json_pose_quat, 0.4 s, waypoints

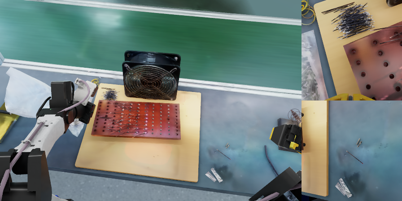R 279 -385 226, 47 46 -76, 0 -86 -52, 94. L 385 245 116, 66 -18 -73, -31 -95 -4, 2. Camera -116 -44 968, 54 7 -84, 13 -99 0
{"right": {"position": [0.279, -0.385, 0.226], "rotation": [0.261, -0.935, 0.065, -0.231], "gripper": 0.094}, "left": {"position": [0.385, 0.245, 0.116], "rotation": [0.038, 0.916, -0.156, 0.367], "gripper": 0.002}}

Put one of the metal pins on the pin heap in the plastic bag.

{"right": {"rotation": [0.261, -0.935, 0.064, -0.232]}, "left": {"position": [0.400, 0.317, 0.088], "rotation": [-0.015, 0.934, 0.000, 0.357], "gripper": 0.000}}
